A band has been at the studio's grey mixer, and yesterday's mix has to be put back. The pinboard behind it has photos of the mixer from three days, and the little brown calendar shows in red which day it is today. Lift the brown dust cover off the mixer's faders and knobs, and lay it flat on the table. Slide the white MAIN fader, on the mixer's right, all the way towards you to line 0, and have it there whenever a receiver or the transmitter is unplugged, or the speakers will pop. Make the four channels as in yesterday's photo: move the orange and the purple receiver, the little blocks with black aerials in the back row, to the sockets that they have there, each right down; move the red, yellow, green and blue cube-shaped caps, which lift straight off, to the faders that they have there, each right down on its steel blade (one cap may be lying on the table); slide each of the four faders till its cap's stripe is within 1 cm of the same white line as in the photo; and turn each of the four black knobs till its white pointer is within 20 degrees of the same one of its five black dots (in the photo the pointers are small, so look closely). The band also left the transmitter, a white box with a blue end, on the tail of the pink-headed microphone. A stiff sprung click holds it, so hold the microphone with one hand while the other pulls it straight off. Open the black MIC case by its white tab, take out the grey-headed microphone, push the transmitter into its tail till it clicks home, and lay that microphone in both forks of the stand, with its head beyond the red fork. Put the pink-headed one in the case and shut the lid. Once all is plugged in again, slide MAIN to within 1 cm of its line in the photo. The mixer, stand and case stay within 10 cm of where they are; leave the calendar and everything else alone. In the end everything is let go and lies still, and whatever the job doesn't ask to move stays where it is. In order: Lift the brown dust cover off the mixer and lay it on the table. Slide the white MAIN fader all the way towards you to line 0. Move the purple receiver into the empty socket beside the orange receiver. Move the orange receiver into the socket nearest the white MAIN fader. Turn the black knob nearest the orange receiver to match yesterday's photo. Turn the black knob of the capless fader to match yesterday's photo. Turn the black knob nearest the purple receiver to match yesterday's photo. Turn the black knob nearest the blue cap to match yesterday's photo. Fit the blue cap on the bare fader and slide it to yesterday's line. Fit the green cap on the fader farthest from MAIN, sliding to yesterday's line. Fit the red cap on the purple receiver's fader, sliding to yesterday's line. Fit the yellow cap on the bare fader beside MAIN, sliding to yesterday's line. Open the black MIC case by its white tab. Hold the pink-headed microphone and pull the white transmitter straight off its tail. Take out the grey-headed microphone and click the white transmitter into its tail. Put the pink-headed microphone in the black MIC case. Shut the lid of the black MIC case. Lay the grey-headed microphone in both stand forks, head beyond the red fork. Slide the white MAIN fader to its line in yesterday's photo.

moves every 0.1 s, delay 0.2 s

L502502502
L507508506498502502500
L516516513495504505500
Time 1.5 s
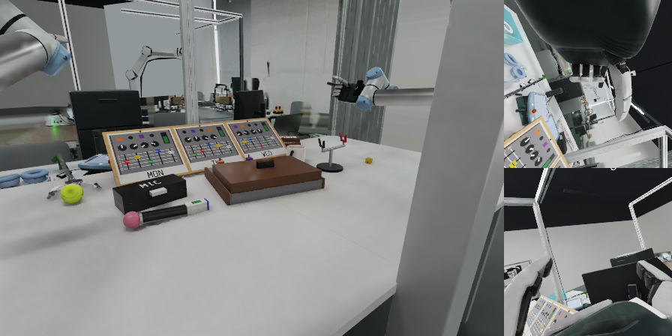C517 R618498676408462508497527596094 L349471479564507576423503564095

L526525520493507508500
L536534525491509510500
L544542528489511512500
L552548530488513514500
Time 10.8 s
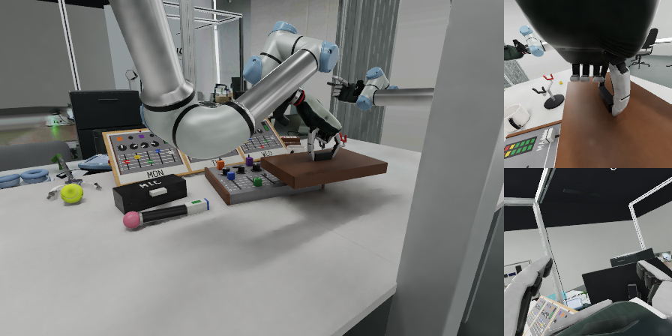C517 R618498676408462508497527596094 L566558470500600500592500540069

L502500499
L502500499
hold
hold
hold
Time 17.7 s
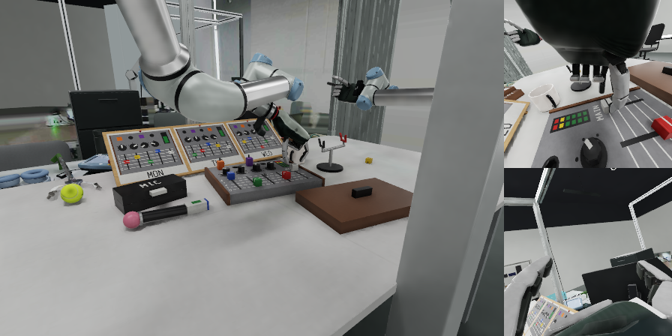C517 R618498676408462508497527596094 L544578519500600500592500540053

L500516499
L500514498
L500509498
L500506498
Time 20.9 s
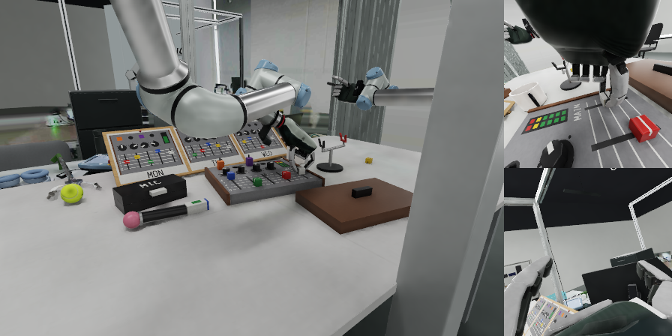C517 R618498676408462508497527596094 L550583506500600500592500540028

L504500489
L504500489
L505500488
L504500489
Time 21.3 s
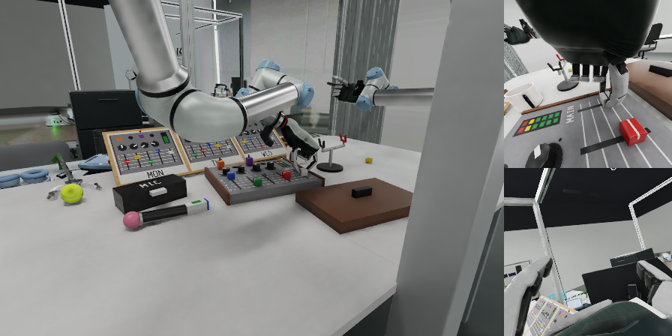C517 R618498676408462508497527596094 L551583502500600500592500540028

L504500490
L504500490
L504500490
L503500491
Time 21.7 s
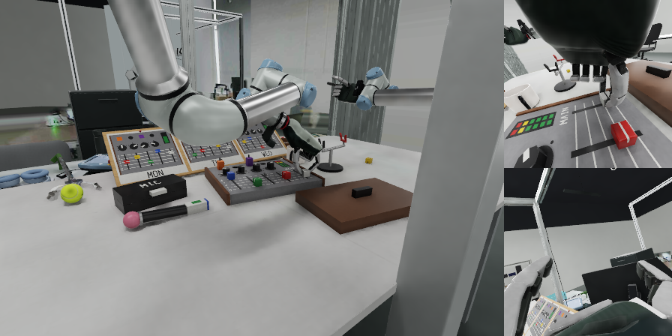C517 R618498676408462508497527596094 L553583499500600500592500540028

L503500491
L502500493
L501500497
hold
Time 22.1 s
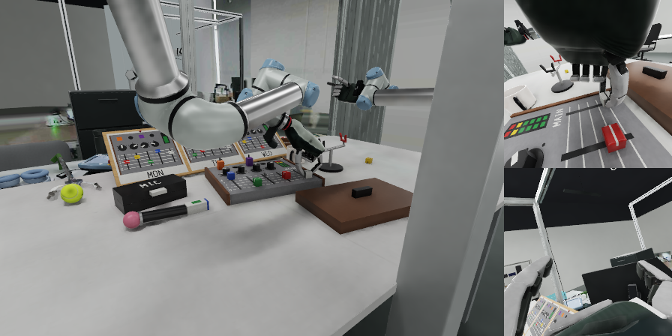C517 R618498676408462508497527596094 L554583496500600500592500540028

L500500500500500500522
L500500500500500500522
L500500500500500500510
L500500500500500500505
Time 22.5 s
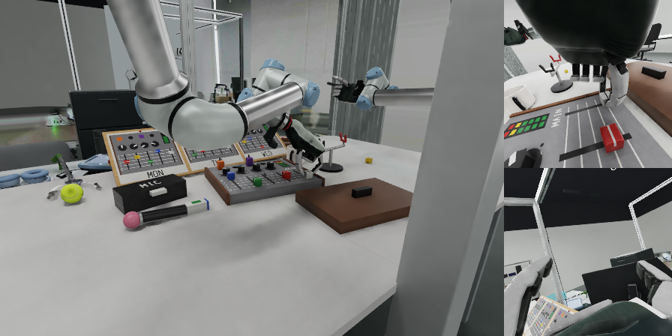C517 R618498676408462508497527596094 L554583496500600500592500540036

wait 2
L500494500500500500506
L500489500500500500506
L500484500500500500507
L500482502500500500506
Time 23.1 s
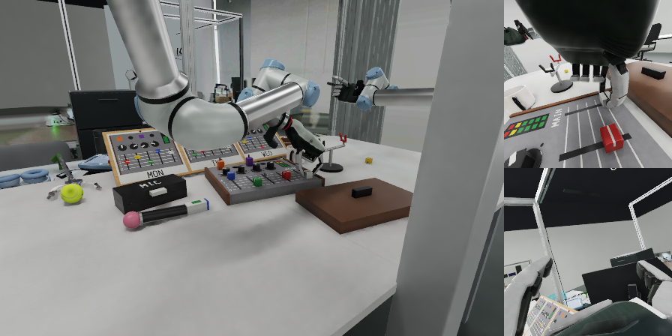C517 R618498676408462508497527596094 L554581495500600500592500540040

L501482502500500500507
L501483502500500500506
L501488502500500500505
L500493502
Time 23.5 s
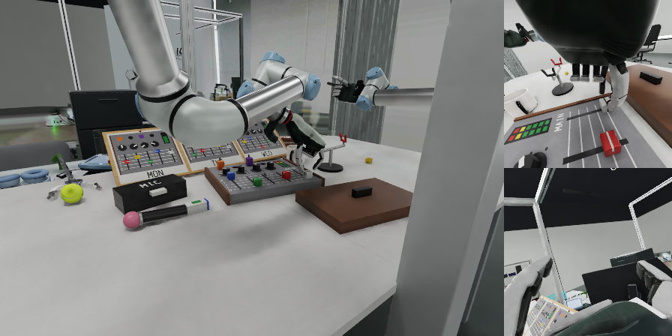C517 R618498676408462508497527596094 L554575495500600499592500540044

L500497502
L500498502
L500499502
hold
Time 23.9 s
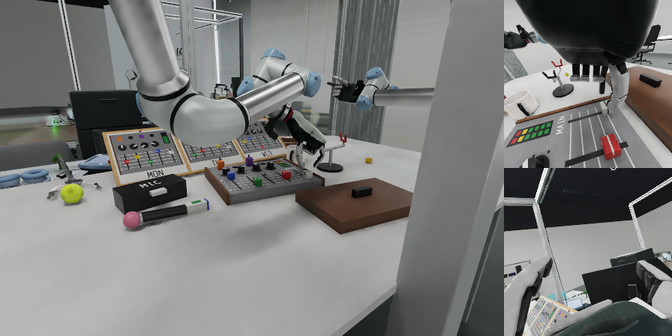C517 R618498676408462508497527596094 L554575495500600499592500540044

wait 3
L499500502500498500500
L496500506499494501500
L491501512497488502500
L486503518494481503500
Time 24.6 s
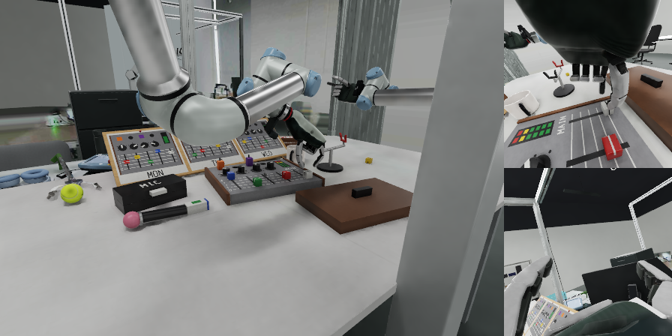C517 R618498676408462508497527596094 L553574497499600499590501544044

L482503525493475503500
L477503529493470503500
L471502532494467503500
L466500534494464503500
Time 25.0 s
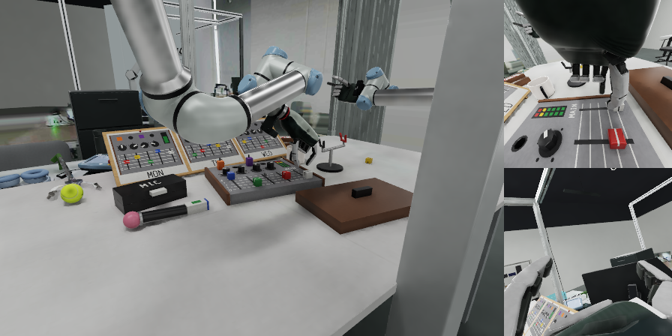C517 R618498676408462508497527596094 L545575506497599490570509571044

L461497535496462503500
L456494535498461503500
L451491534500462503500
L451488531502463502500
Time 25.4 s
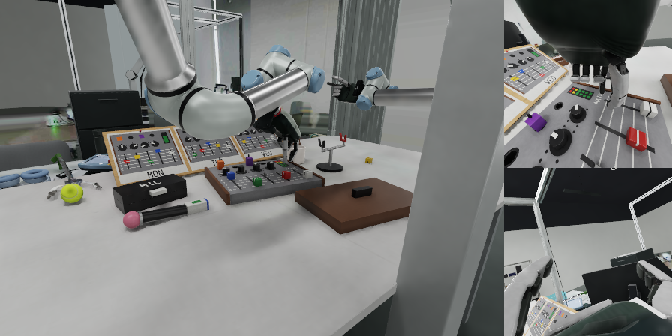C517 R618498676408462508497527596094 L530574519500599485528515595044

L449484529504465503500
L449480526506468503500
L453479521507472503500
L458479518507476503500
